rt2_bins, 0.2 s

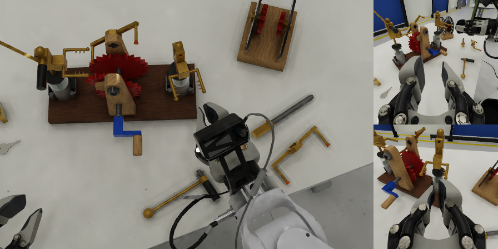R 463 -57 143, 97 18 -13, 19 -98 3, 6. L 388 232 169, 58 -82 4, -82 -58 0, 29. Camera 204 50 925, 30 -9 -95, -29 -96 0

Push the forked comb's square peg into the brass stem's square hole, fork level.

0 132 119 129 124 144 149 255 128 128 128 128 128 128 195
